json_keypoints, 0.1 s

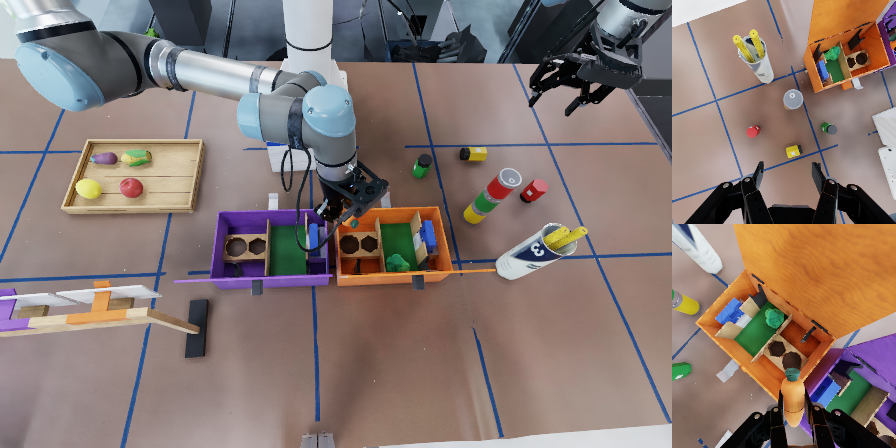R 523 65 151, 8 14 -99, 66 -75 -5, 30. L 367 514 316, 1 0 -100, -36 -93 0, 75. Camera 850 -8 793, -43 7 -90, 7 100 5
{"right": {"points": [512.7, 48.0, 269.0, 506.1, 83.7, 151.8, 539.5, 45.9, 149.3]}, "left": {"points": [366.6, 514.4, 436.5, 350.3, 469.9, 316.4, 384.6, 558.6, 316.5]}}

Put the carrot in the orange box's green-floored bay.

{"right": {"points": [517.4, 143.7, 254.2, 525.5, 176.6, 138.7, 534.4, 158.5, 135.9]}, "left": {"points": [366.5, 514.3, 436.7, 350.3, 469.8, 316.6, 384.5, 558.4, 316.8]}}
